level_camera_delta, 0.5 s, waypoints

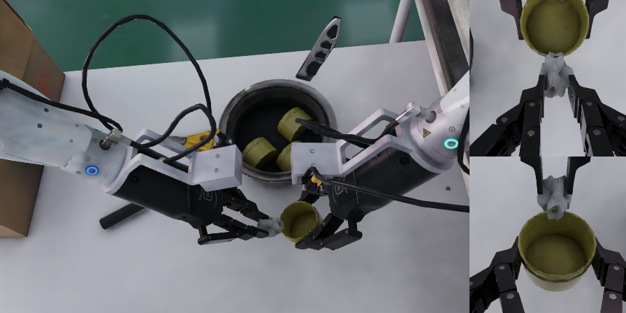R 10 607 187, -57 81 -10, 2 14 99, 61. L -53 601 188, 65 75 -11, -1 -13 -99, 22. Camera 701, -14 88 46, 99 15 0

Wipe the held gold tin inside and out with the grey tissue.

R500500499500500500489 L504473506531541502489
